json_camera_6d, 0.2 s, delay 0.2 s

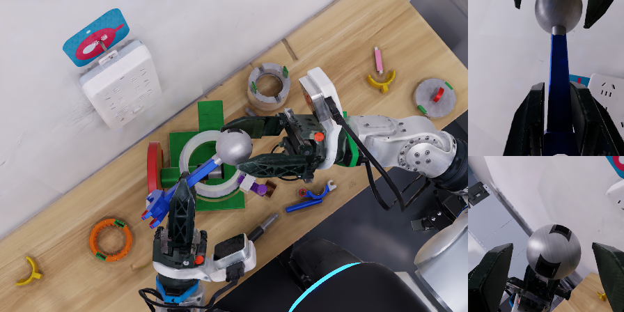R 8 -11 693, -95 4 -30, -26 -59 77, 62. L -56 36 709, 11 -94 -33, -2 -34 94, 17. Camera 1050, 0 -21 -98
{"right": {"position": [0.008, -0.011, 0.693], "rotation": [0.148, -0.810, -0.568, -0.263, -0.586, 0.767], "gripper": 0.062}, "left": {"position": [-0.056, 0.036, 0.709], "rotation": [0.994, 0.097, 0.054, -0.019, -0.338, 0.941], "gripper": 0.017}}

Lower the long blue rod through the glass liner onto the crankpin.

{"right": {"position": [-0.003, -0.009, 0.692], "rotation": [0.147, -0.812, -0.565, -0.262, -0.583, 0.769], "gripper": 0.062}, "left": {"position": [-0.056, 0.036, 0.709], "rotation": [0.994, 0.097, 0.054, -0.019, -0.337, 0.941], "gripper": 0.003}}
